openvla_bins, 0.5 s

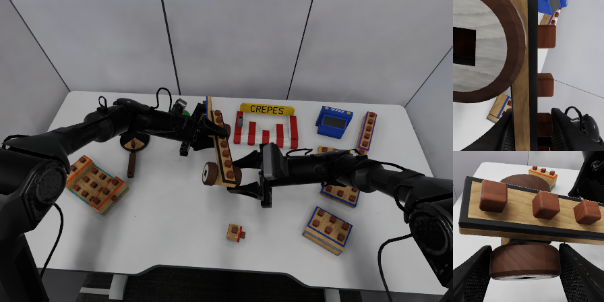R 17 59 609, -95 12 30, 4 -87 48, 51. L -15 -33 655, 91 19 36, 38 -72 -59, 27. Camera 695, 0 -56 -83

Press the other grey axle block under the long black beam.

127 122 122 129 124 133 27 127 135 133 130 127 137 0
